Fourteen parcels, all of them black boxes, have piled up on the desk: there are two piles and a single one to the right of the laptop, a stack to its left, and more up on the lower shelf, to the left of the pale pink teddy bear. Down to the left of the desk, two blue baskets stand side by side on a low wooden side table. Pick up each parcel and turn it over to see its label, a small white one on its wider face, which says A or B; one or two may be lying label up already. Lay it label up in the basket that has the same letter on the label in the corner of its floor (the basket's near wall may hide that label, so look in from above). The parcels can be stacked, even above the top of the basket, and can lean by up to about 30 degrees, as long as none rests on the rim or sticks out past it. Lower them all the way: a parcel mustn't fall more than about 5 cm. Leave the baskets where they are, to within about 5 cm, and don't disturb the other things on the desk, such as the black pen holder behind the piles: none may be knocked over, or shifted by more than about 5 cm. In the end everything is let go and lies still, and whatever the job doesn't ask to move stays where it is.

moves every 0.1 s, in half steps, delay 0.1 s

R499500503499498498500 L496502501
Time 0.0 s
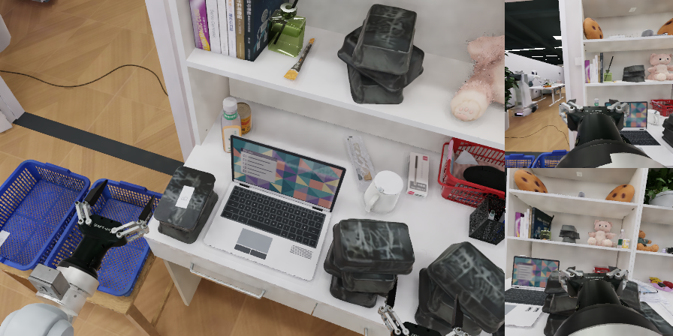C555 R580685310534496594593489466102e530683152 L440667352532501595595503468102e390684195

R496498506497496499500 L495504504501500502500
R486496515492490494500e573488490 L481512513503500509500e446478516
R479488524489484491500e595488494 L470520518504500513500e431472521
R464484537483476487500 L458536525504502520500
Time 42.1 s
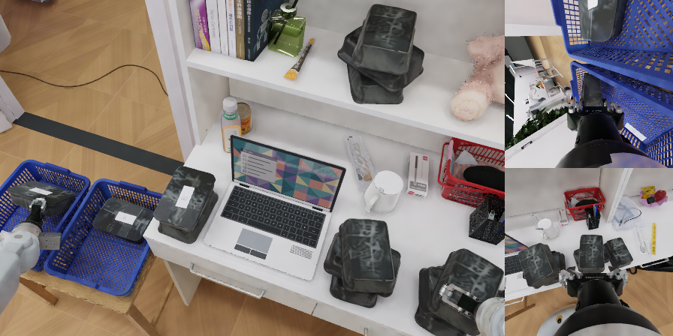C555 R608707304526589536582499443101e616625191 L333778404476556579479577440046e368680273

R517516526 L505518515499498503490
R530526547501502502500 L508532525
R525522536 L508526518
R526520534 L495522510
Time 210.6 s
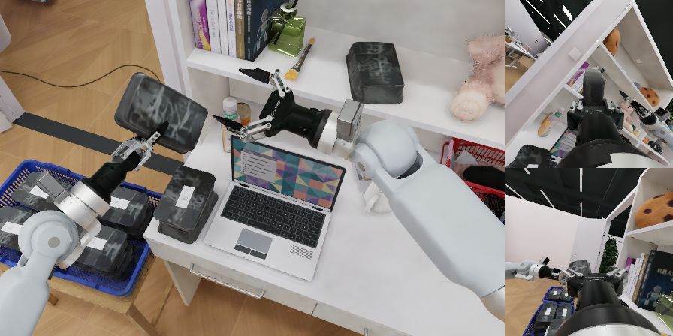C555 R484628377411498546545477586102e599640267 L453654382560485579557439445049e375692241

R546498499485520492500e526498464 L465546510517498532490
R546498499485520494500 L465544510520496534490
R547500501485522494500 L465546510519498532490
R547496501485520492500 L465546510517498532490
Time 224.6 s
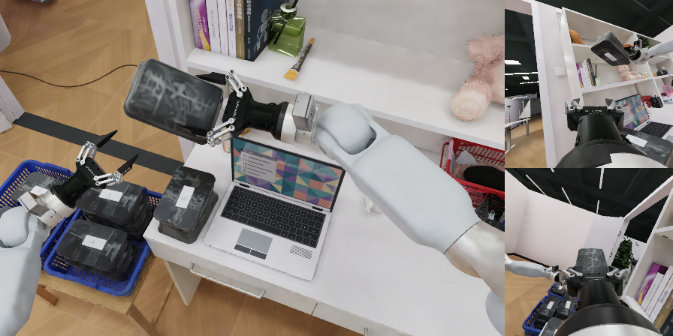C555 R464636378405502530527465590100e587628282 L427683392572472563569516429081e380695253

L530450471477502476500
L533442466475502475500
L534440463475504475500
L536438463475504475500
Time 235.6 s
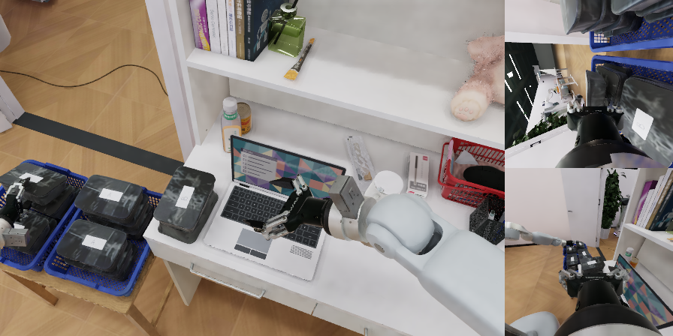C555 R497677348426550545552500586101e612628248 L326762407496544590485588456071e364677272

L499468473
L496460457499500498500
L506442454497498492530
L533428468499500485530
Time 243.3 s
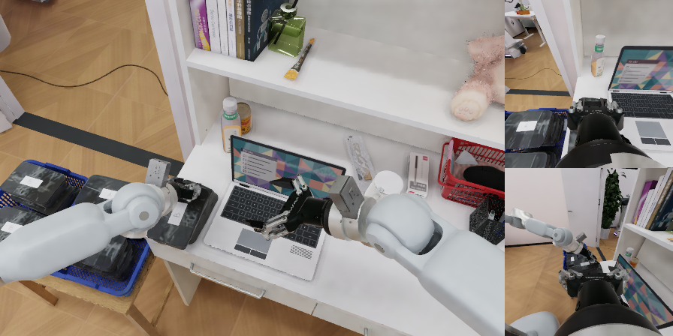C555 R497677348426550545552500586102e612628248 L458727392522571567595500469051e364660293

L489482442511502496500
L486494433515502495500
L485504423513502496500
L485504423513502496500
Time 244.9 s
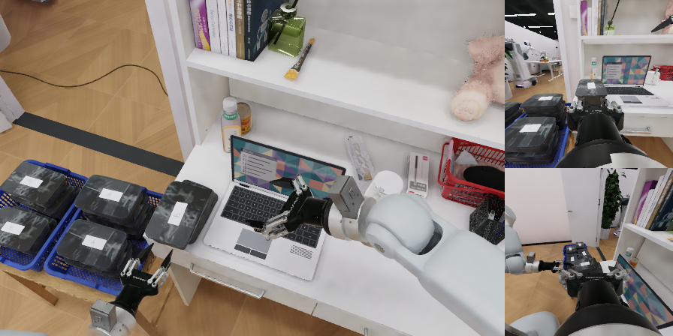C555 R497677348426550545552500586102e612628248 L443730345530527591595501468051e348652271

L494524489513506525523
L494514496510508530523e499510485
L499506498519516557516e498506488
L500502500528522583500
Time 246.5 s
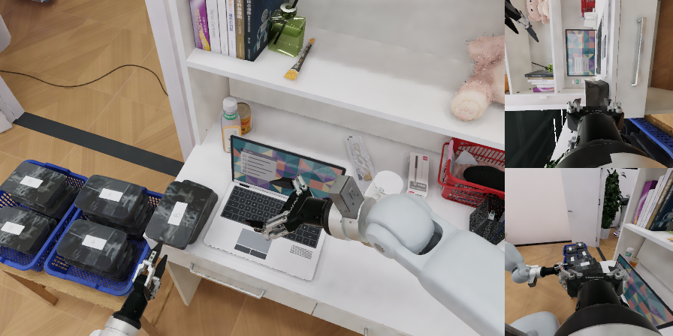C555 R497677348426550545552500586102e613628248 L444734348532506595498600494073e355672248

L509504546510500499500e532540477
L504508549
L504500539
L506498525
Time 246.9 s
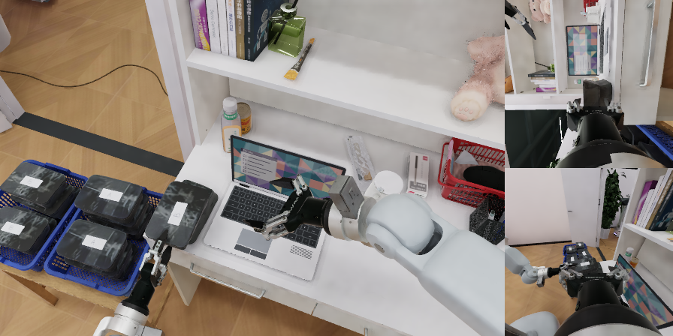C555 R497677348426550545552500586102e613628248 L446734357532500595499600500073e361680246

L504504511500498500460e515516480
L502502506500498500460e514516472
L496500499497498499460
L496492501500500500460
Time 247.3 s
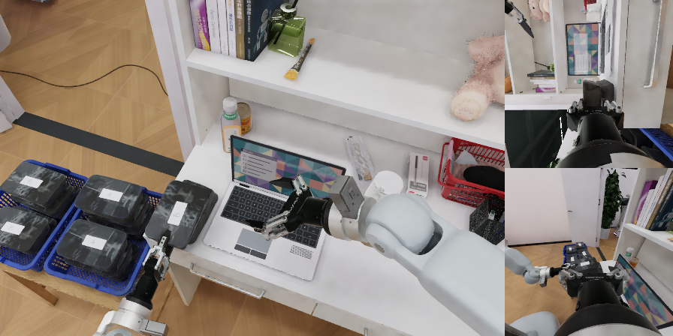C555 R497677348426550545552500586102e613628248 L447735359531500595500600500046e363682244

L501466502500500500460
L499444503500500500460e487484475
L501428502e487484468
L500430500
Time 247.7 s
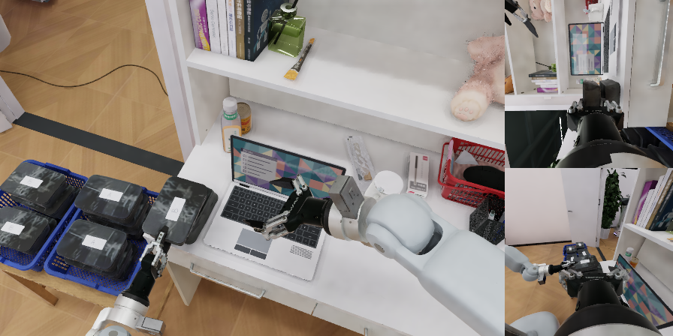C555 R497677348426550545552500586102e613628248 L447728359531501595499600499046e360679242

L502452499
L501472502e504502475
L498494501e508508474
L496496501
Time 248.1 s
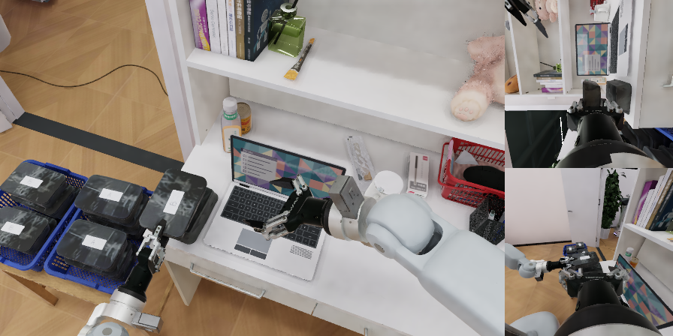C555 R497677348426550545552500586102e613628248 L447720359531501595500600499046e359677238

hold
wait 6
L496500501
L494502502
L466504511498496501490e504500475
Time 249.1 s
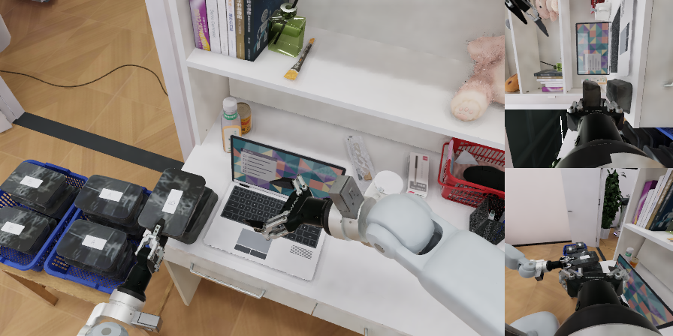C555 R497677348426550545552500586102e613628248 L447720359531500595500600500046e359677237

L439508520496494501490e500494468
L449506517499494503490
L451506518499494503490
L440508522496494501490
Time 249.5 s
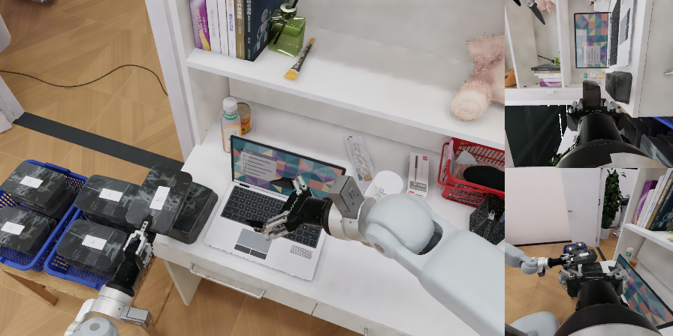C555 R497677348426550545552500586102e613628248 L438721362528502596500600498046e359676233

L429506526496492501490e496490480
L432506523497492503490e501494477
L429510522496492501490
L430510523496492501490
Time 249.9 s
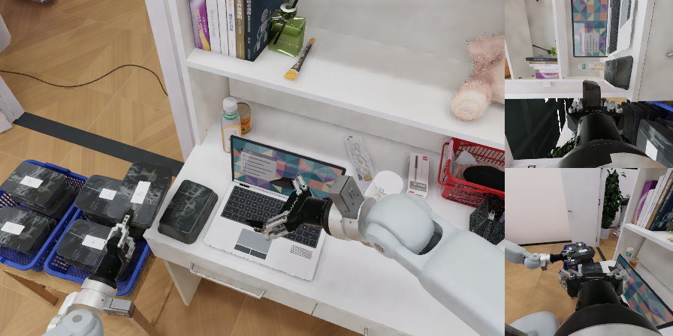C555 R497677348426550545552500586102e613628248 L425722367523505597500600495046e358674230

L430506525497492503490
L430508525496494501490
L430508525496494501490
L428508524497492503490e495492497
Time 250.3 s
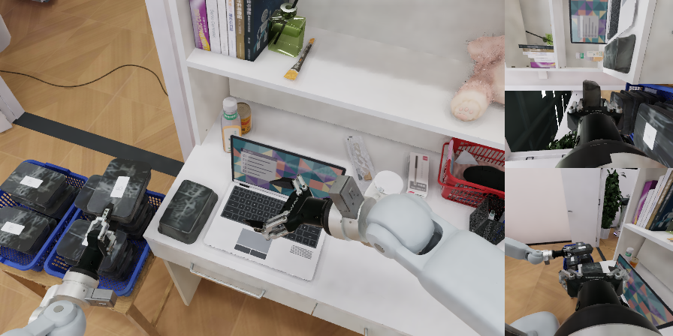C555 R497677348426550545552500586102e613628248 L410723372518508598500600492046e356671230

L430508523497492503490e497494499
L428510524496492501490
L430512523494494502490
L428510524495494504490
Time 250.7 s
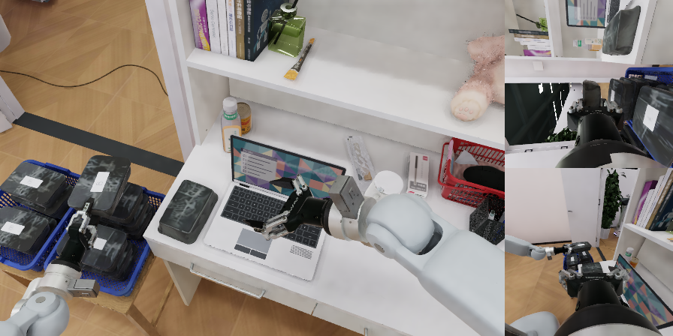C555 R497677348426550545552500586102e613628248 L397725377513511599500599489046e354670231

L429510522497494503490
L429516522496494501490
L427518520494496502490
L427516520494496502490
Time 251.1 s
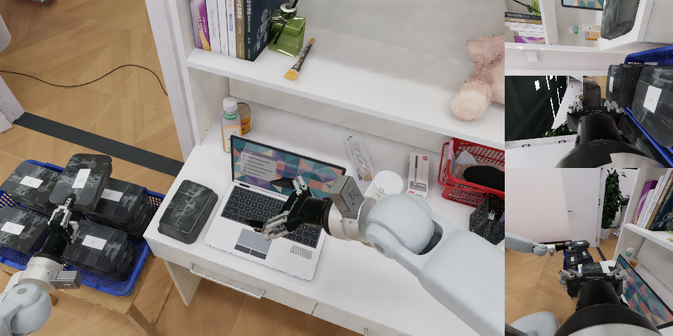C555 R497677348426550545552500586102e613628248 L383728381509514599500599486046e353668233

L425514523494496502490
L427518520494496502490
L427514522496496501490
L427516520494496502490
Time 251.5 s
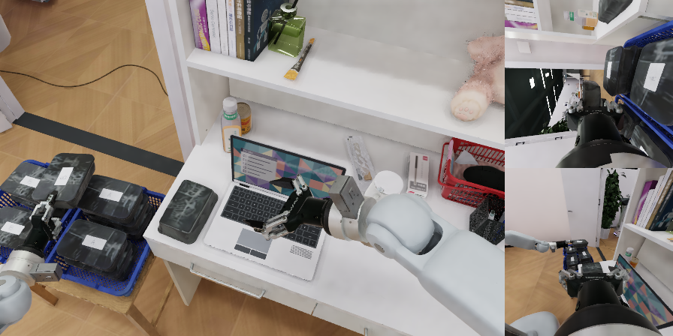C555 R497677348426550545552500586102e613628248 L369731385507518598500598482046e351666236

L425516521494496502490
L425512523494496502490
L425514521494496502490
L425514521496496501490
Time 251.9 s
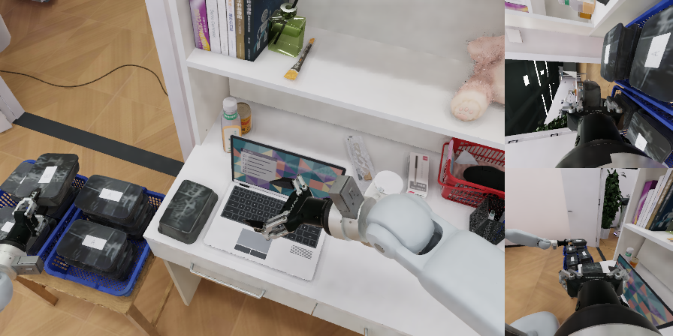C555 R497677348426550545552500586102e613628248 L355735389505523597500597477046e350665240

L425516521494496502490
L424518519494496502490
L424516519494496502490
L423518517494496502490
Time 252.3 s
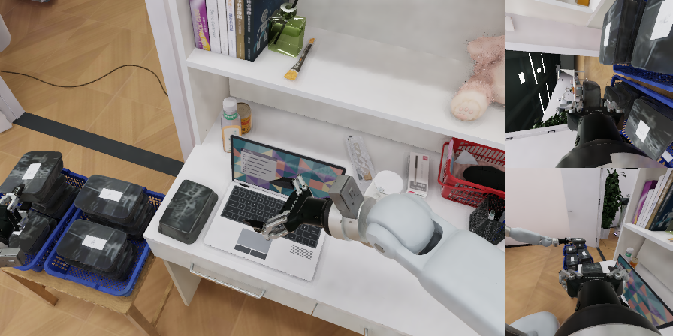C555 R497677348426550545552500586102e613628248 L341738393503526597500597474046e350665245

L424522519494496502490
L426530518494494502490
L441524513495494504490
L464528506
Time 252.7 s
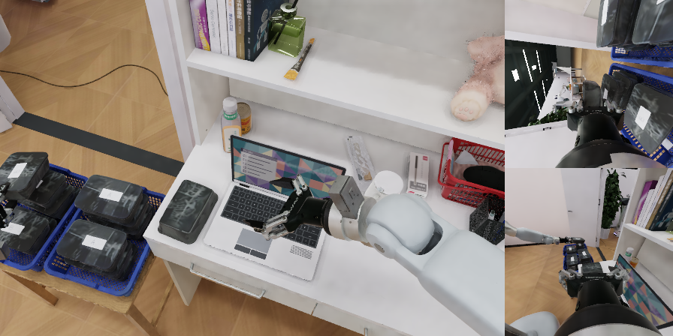C555 R497677348426550545552500586102e613628248 L328742397500529596500596471046e352667252

L484536501
L491534499
L491524499
L494510500497500499530
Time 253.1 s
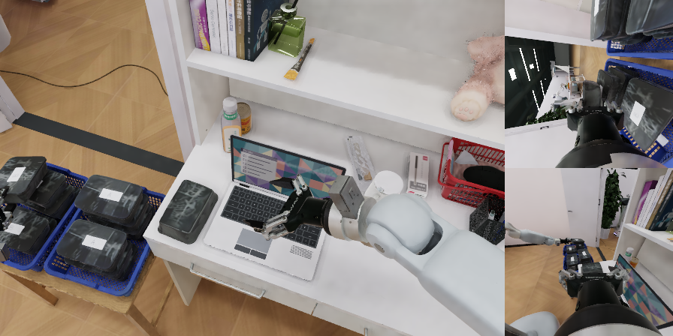C555 R497677348426550545552500586102e613628248 L325748397499531595500595469046e355671256

L496504499497500499530
L497504503490500501526
L495506504482500502509
L497504509475500500500
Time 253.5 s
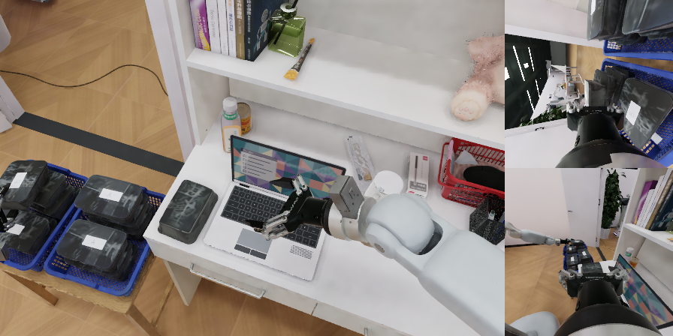C555 R497677348426550545552500586102e613628248 L325751397499537593501593463074e354670257

L499508511468500500500
L499498504473500501500
L502492499479500501500
L501482477487500500500
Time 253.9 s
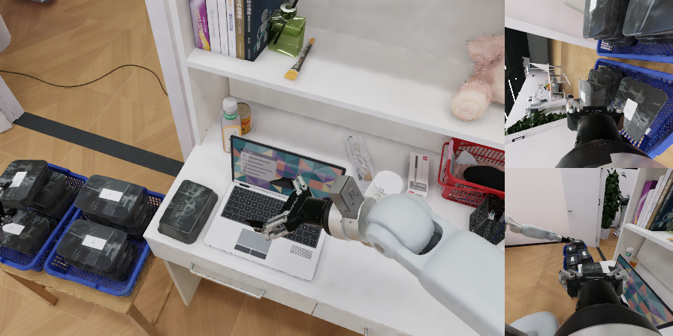C555 R497677348426550545552500586102e613628248 L325752397499555584501584445075e350663259

L501466460494500500500
L507454451497500497500
L519444456499500490500
L532446468500496481526
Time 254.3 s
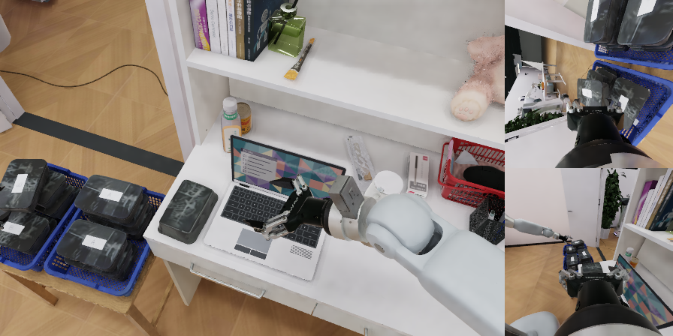C555 R497677348426550545552500586102e613628248 L325744387500559581506581441075e345653251

L546452478499492473526
L559470482498490469518
L566486484497488467505
L573492486499488466500
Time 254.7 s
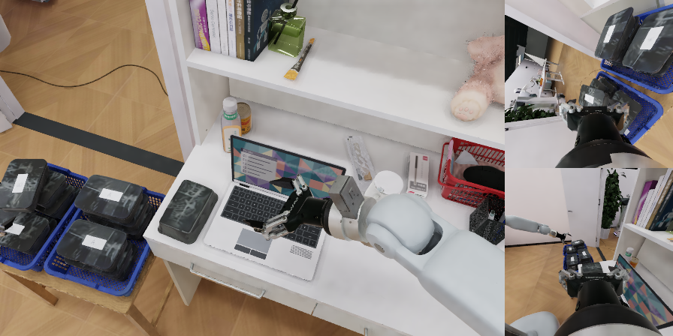C555 R497677348426550545552500586102e613628248 L334738384506559580525577441101e343649243

L573494486499488466500
L573496484499488466500
L571494487499488466500
L572494489499488466500
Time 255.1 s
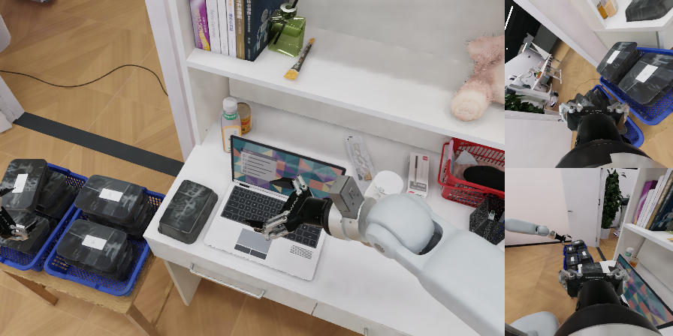C555 R497677348426550545552500586102e613628248 L349737380513557581549567444101e346655236

L572494489499488466500
L573494486499488465500
L573494486499488465500
L571494487499488466500
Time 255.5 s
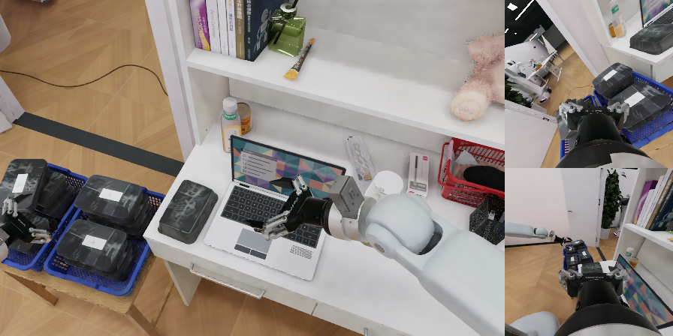C555 R497677348426550545552500586102e613628248 L364736377520554582570551450101e350662230

L573494486498488469500
L576496487497490473500
L577494489499494477500
L575494490499494479500
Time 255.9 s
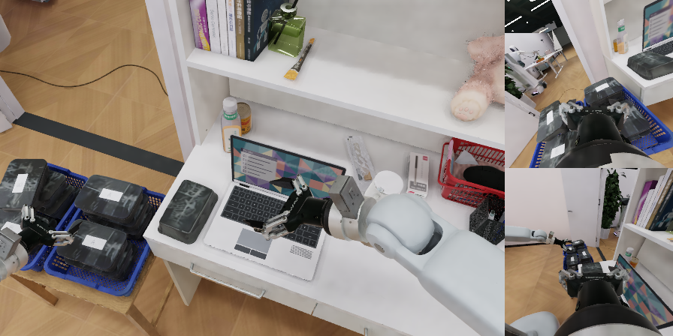C555 R497677348426550545552500586102e613628248 L378735375524550583583534456101e355668225

L575496490499496485500
L577496491501498489500
L575494492501500489500
L577496489499500490500
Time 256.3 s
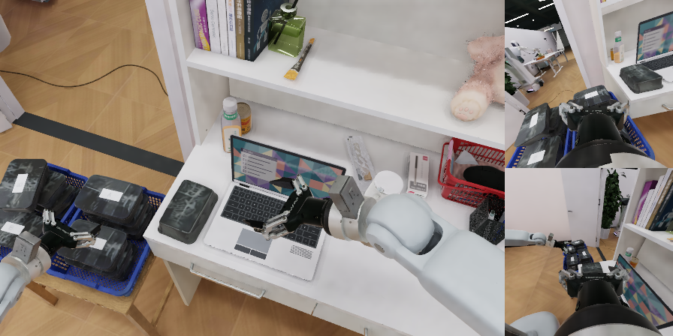C555 R497677348426550545552500586102e613628248 L393734373526547584587526458101e360674222

L575494490499498490500
L579494490500500487500
L577496491501500489500
L575496490499498490500
